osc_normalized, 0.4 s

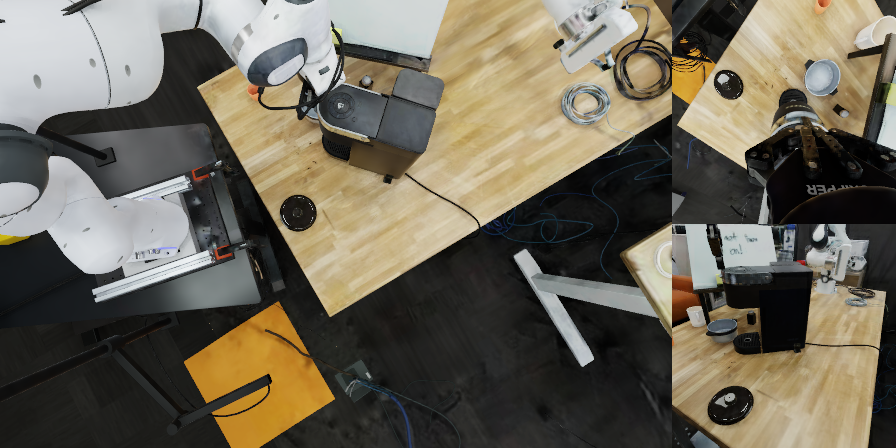R 535 145 322, 2 -3 -100, 57 82 -1, 0. Camera 457 -221 1126, 2 7 -100, 95 -32 0

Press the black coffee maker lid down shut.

[-0.064, 0.046, 0.330, -0.001, 0.005, 0.000, 0.04]
